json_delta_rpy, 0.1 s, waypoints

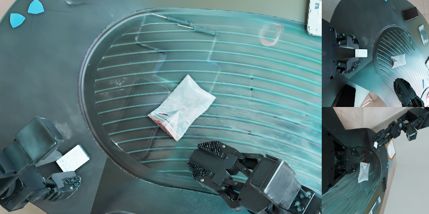R 266 -48 43, 47 71 -53, 84 -55 0, 0. L 259 190 16, 25 -34 -91, -79 -61 0, 32. Camera 147 3 838, 26 2 -97, -1 -100 -2

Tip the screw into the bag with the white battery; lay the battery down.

{"right": {"position": {"x": -0.5, "y": 0.1, "z": -0.5}, "rotation": {"roll": 0.1, "pitch": 0.0, "yaw": -0.5}}, "left": {"position": {"x": -1.1, "y": -0.6, "z": -3.0}, "rotation": {"roll": -0.1, "pitch": 0.1, "yaw": 0.2}, "grip": 0.27}}
